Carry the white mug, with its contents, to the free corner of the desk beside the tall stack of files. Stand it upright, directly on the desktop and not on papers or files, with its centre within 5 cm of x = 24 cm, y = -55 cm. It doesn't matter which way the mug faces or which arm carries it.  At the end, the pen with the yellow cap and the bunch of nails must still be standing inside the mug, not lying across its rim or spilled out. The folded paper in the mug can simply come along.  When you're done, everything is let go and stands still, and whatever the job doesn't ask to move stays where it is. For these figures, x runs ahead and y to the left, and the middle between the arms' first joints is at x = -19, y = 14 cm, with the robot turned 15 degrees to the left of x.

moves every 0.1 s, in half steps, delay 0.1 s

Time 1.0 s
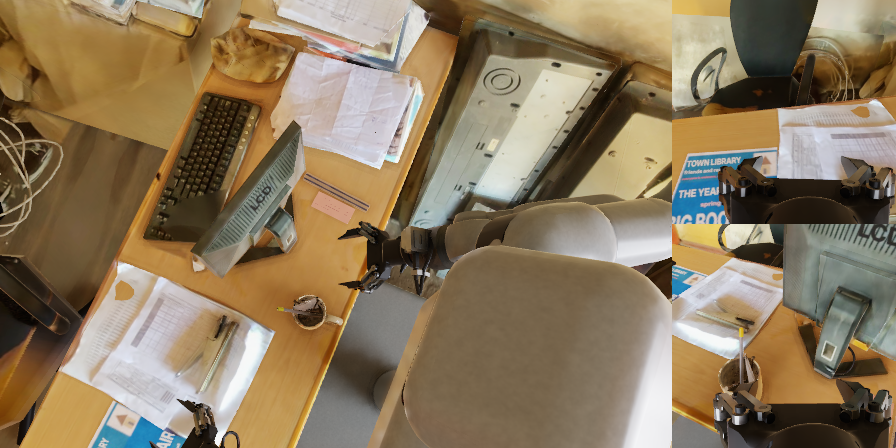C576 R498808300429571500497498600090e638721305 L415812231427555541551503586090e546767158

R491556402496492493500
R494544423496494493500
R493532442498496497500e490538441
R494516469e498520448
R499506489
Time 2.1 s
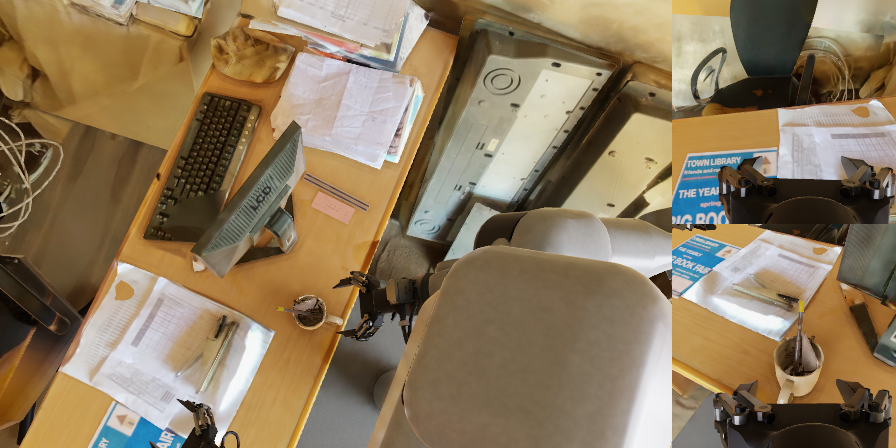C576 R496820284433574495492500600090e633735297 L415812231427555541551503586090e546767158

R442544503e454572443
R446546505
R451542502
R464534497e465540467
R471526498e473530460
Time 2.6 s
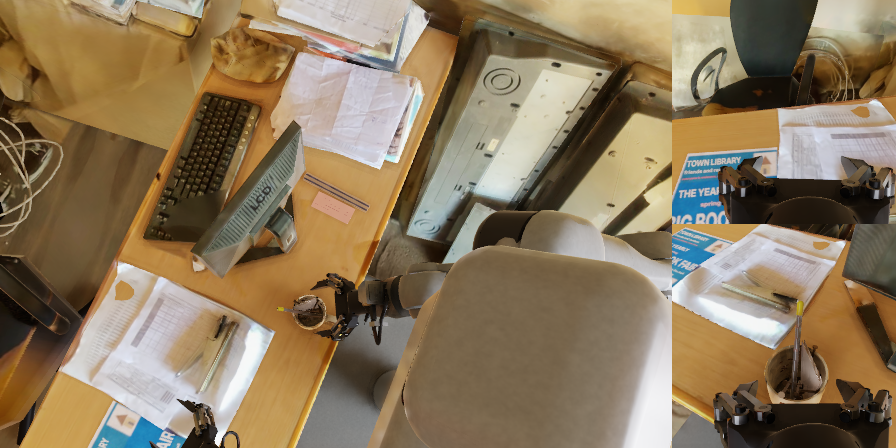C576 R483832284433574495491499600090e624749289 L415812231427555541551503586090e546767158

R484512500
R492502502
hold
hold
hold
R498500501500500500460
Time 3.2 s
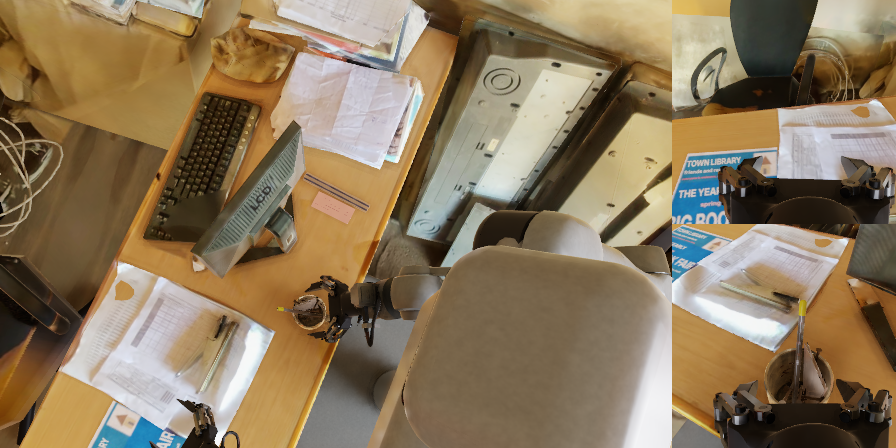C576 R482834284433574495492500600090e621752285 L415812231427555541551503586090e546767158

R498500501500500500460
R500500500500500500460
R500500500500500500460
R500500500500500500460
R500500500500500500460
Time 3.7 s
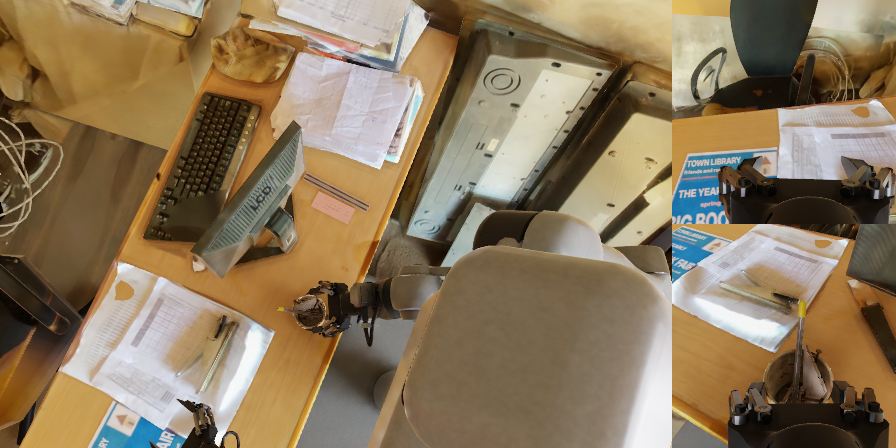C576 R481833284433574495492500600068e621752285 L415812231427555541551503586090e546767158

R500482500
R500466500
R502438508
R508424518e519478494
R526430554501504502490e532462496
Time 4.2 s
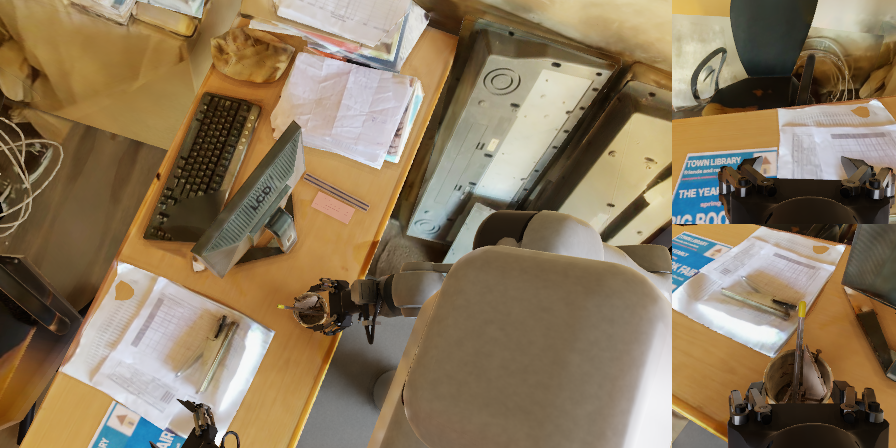C576 R482826285434575495492500600068e623750285 L415812231427555541551503586090e546767158

R542442584501510502490
R556462604502510499490
R560474611502508499490
R560480620503512501490
R561482622504518500490e534444520
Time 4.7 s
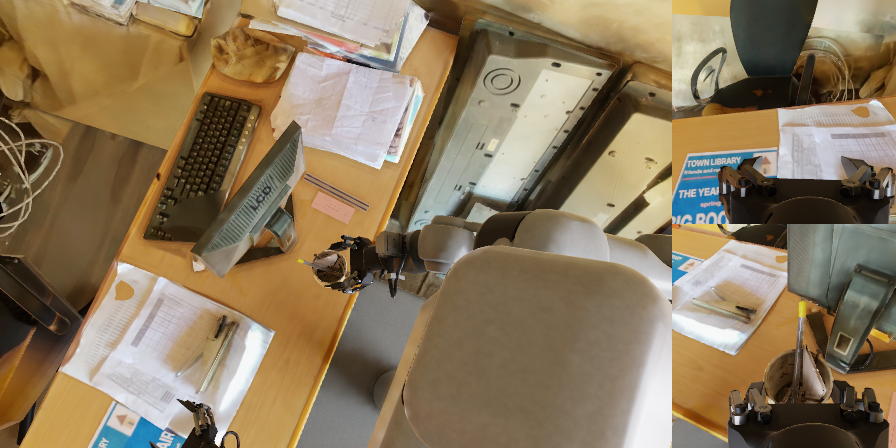C576 R494815307433574499500501600068e632739286 L415812231427555541551503586090e546767158

R560486620503530498490e525456500
R558488621503538498490
R555486618500540500490
R556486620500540500490e504490486
R555484623502538499490e507490508
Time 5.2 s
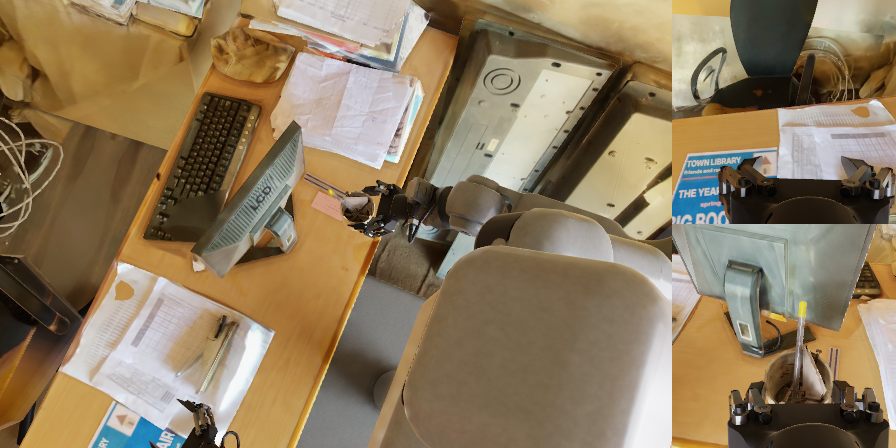C576 R508812338436574520530501595068e635732282 L415812231427555541551503586090e546767158

R552486618502534499490
R550486621503536501490
R548484622503538501490e493518516
R548484622503538501490e493516532
R547486620503536501490
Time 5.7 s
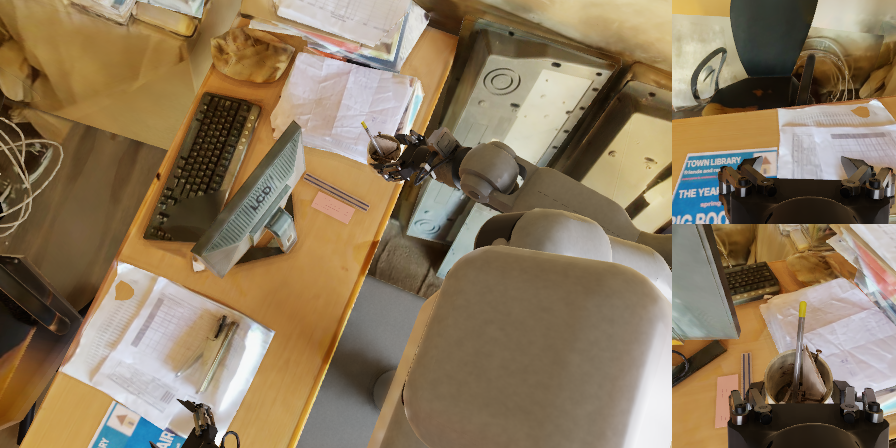C576 R522810368447575540561501579068e634735283 L415812231427555541551503586090e546767158

R546486623503538501490
R544486624504538503490e484524553
R543488622503538501490
R544488624503538501490
R540488624504538503490e470528569
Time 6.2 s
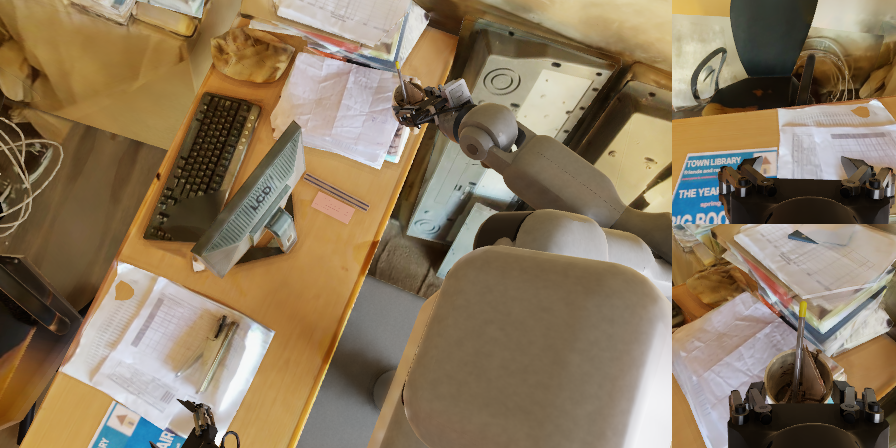C576 R538809401467575557587500549068e628743294 L415812231427555541551503586090e546767158

R543490625503540501490e466530574
R542490623503538498490
R538488621503538501490
R531490604504534503490e461514574
R525488594504530503490e477492577
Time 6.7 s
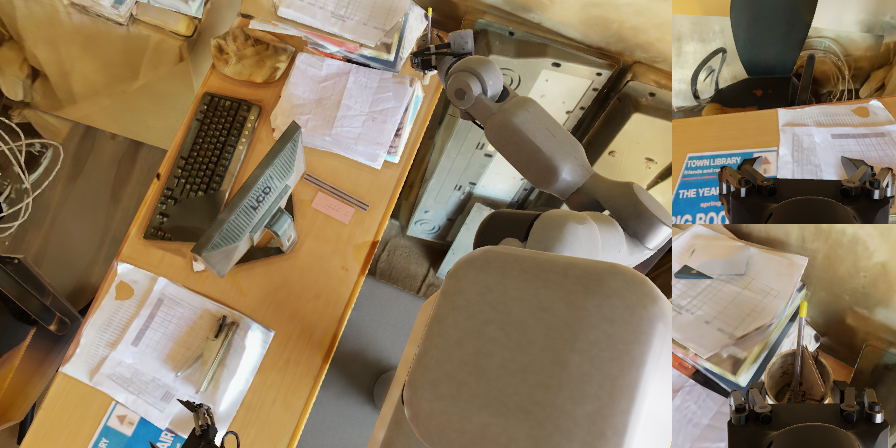C576 R551809429490575566599500515068e618751309 L415812231427555541551503586090e546767158

R519490572502520499490
R512488558503514501490
R503492530503508501490e498484533
R498492513e508480523
R497494504
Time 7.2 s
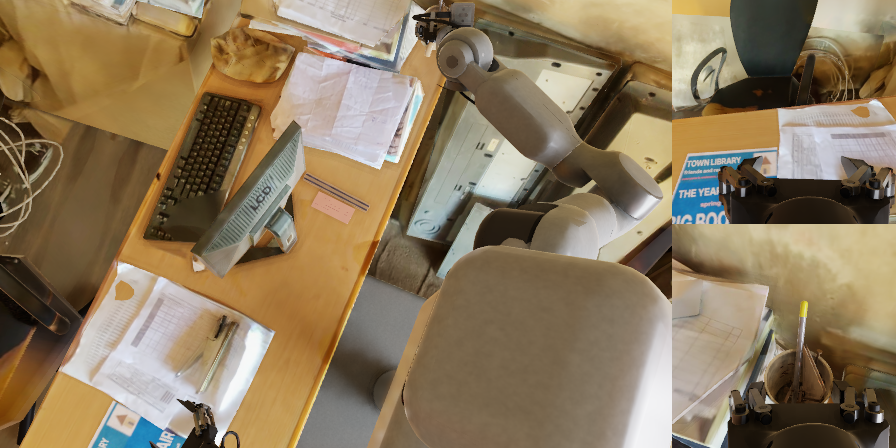C576 R555809440498574567600500503068e615750320 L415812231427555541551503586090e546767158

R499494503
R499494503
R497494504
R497496504
hold
hold
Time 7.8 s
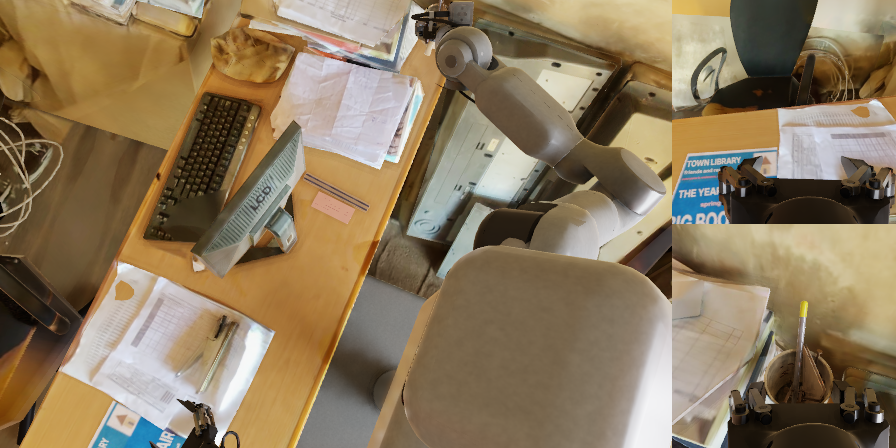C576 R555808440498574567600500503068e616748321 L415812231427555541551503586090e546767158

hold
R500518500
R502538499
R507558496e514474517
R506568494e514470522
R510568497
R505566497
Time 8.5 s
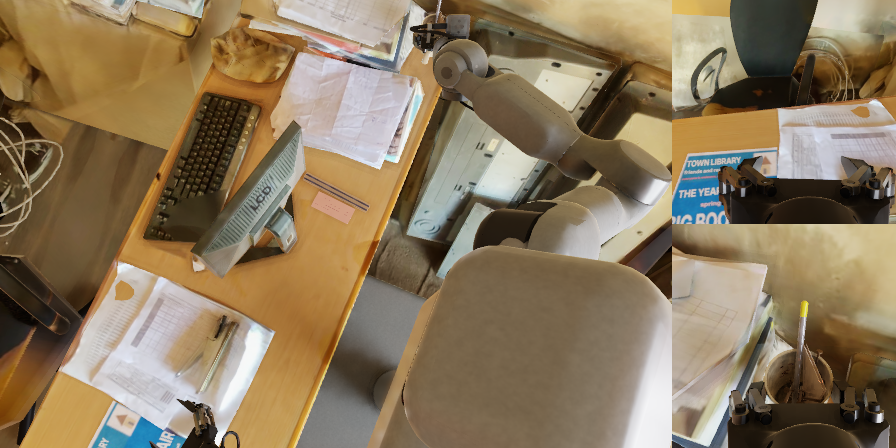C576 R555821440498574567600500503068e617746323 L415812231427555541551503586090e546767158

R502558499
R501552497e491504508
R501542497e492502507
R500534500
R497520504
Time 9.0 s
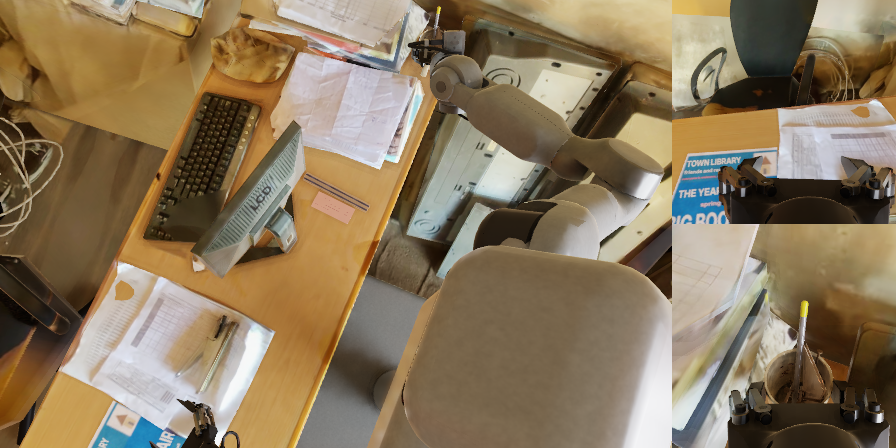C576 R556832440498574567600500503068e615747324 L415812231427555541551503586090e546767158

R498514501
R500508500
R501506497
R501506497
R500506496
R502506495
R503506496
R501506497
R501506497
R501506497
R502506495
R502506495
R500506496
R500504496
R503504496497500499514
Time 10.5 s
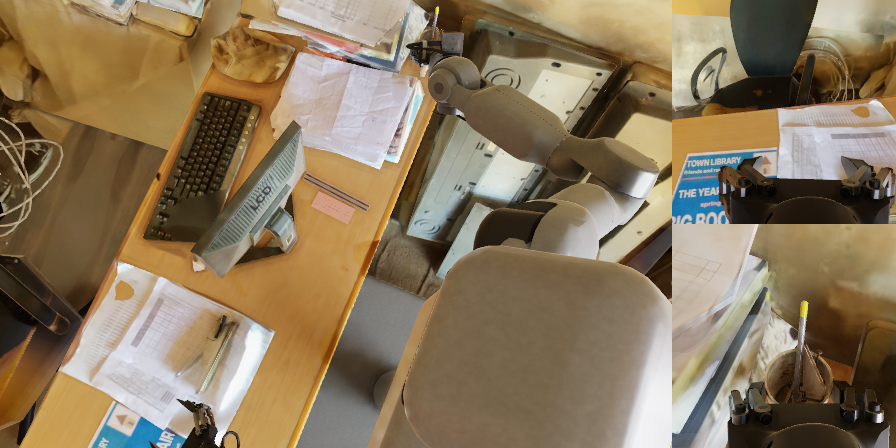C576 R555834441498573568600500503068e614748325 L415812231427555541551503586090e546767158

R503504496497500499514
R501504497500500500512
R500494504
R499496503
R499496503
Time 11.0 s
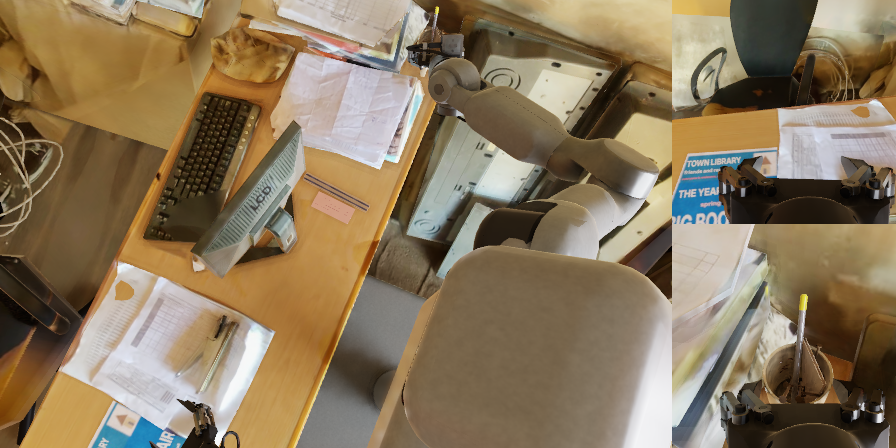C576 R555835440498574567600500503081e615747324 L415812231427555541551503586090e546767158

R499496503
R501484493
R503472480
R504460461
R504450450
R501444444
R503444443
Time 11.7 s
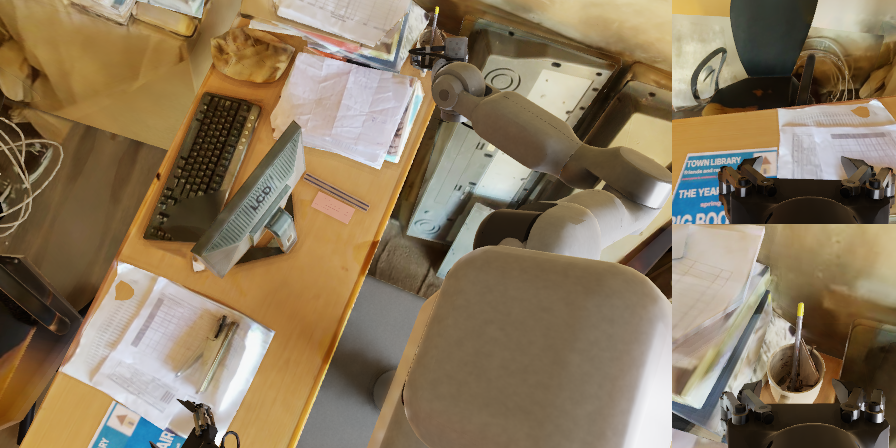C576 R555823431498574568600500503081e620745319 L415812231427555541551503586090e546767158

R503454452
R504464461
R502482478e515484494
R501496493e509488504
hold
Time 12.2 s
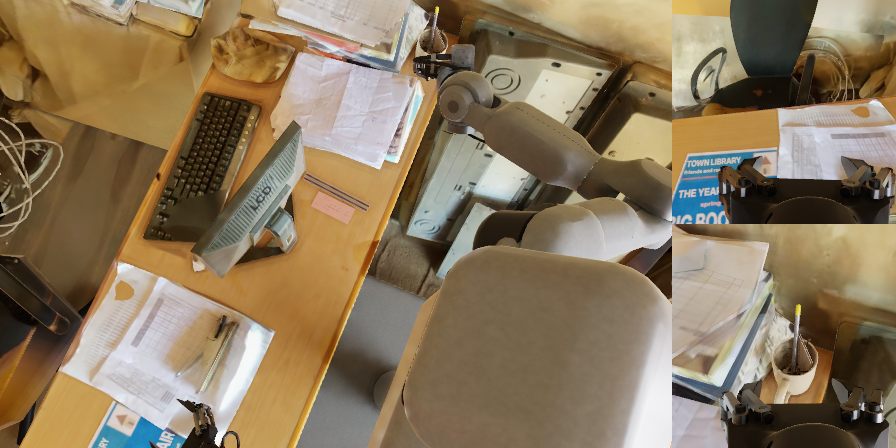C576 R556816423498574567600500503081e624742314 L415812231427555541551503586090e546767158

hold
hold
hold
hold
hold
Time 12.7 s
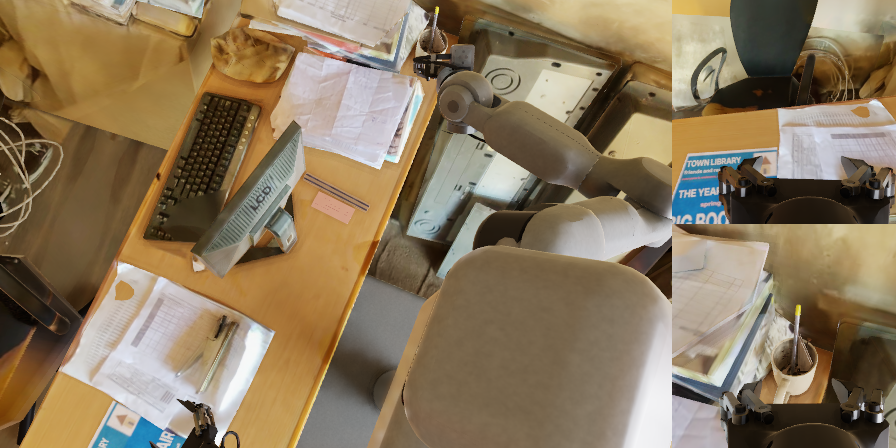C576 R556816424498574567600500503081e625742314 L415812231427555541551503586090e546767158

hold
hold
hold
hold
hold
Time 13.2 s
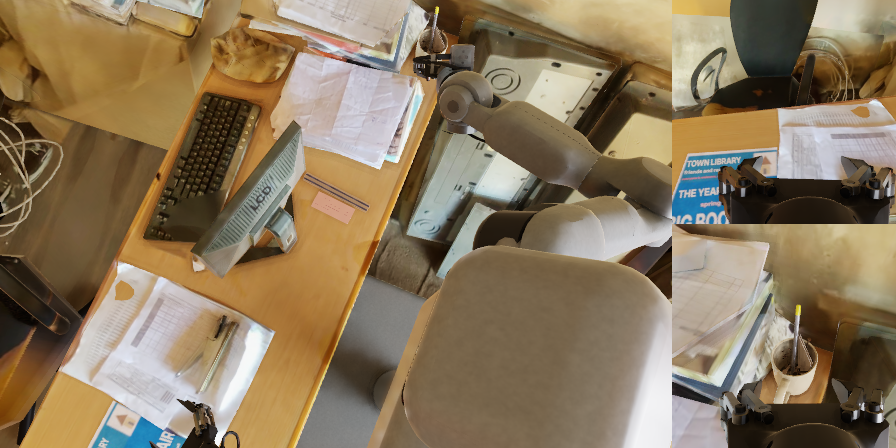C576 R556816423498574567600500503081e625741314 L415812231427555541551503586090e546767158

hold
hold
hold
hold
hold
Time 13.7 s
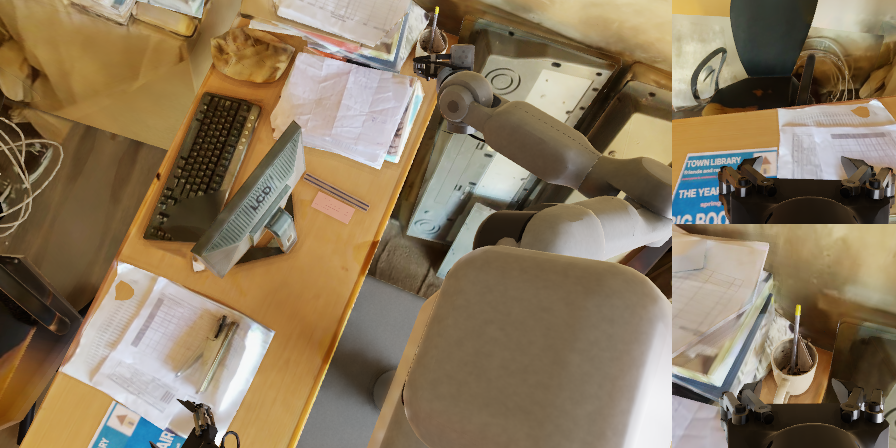C576 R556816423498574567600500503081e625741314 L415812231427555541551503586090e546767158

done
